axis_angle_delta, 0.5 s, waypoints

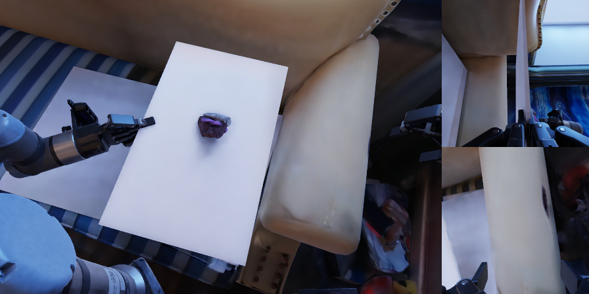R 354 -387 364, 21 37 -91, -44 -79 -42, 87. L 466 160 274, 32 -95 1, -2 1 100, 7. Camera 122 -2 875, 42 -2 -91, -2 -100 1

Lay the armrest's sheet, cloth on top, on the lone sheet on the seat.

right position: 0.0 0.0 0.0; rotation: 0.46 -0.88 -0.07 0.1; gripper: 8.8
left position: 9.4 14.7 -2.0; rotation: 0.71 -0.48 -0.51 1.7; gripper: 0.0
